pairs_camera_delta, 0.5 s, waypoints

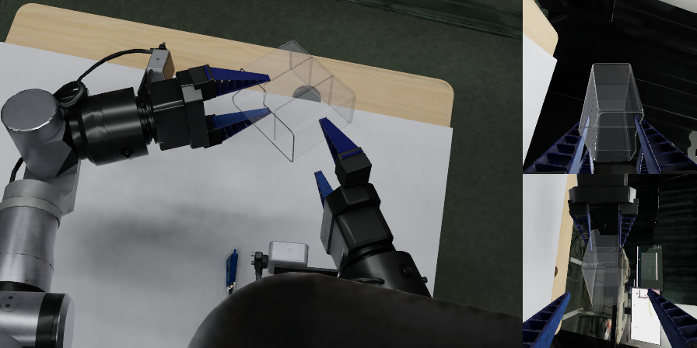R 72 -25 747, -35 -77 54, -2 -57 -82, 103. L 1 -102 810, 95 -26 16, -2 -57 -82, 61. Camera 969, 0 -31 -95

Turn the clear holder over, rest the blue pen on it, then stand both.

R: position x=-2 y=-3 z=+4 rotation rx=-0.1 ry=+0.3 rz=-0.2 grip=-12 | L: position x=-1 y=-3 z=-2 rotation rx=+0.2 ry=+0.2 rz=+0.0 grip=-12
